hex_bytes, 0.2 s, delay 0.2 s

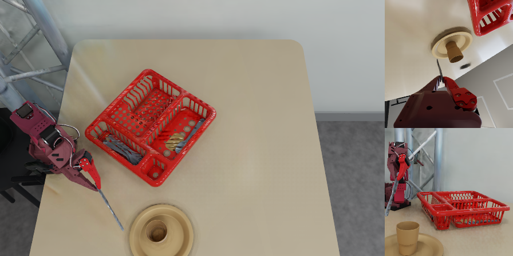R -221 752 227, 56 65 -52, 81 -32 49, 2. Camera 912, -1 90 44, 100 1 0

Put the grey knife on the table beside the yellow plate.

8667A28CE8377DA63AFFF
